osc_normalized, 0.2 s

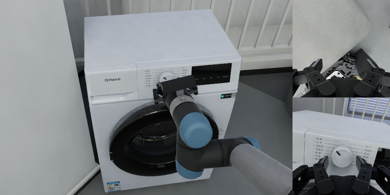R 549 -599 380, 71 -64 -30, -63 -76 14, 57. L 329 250 303, -3 1 -100, -65 -76 2, 85. Camera 172 8 1021, 44 -56 -70, -78 -62 1

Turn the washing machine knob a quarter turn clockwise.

[0.060, -0.056, -0.028, -0.004, 0.005, -0.002, -0.35, 0.000, 0.000, 0.000, 0.000, 0.000, 0.000, -1.00]
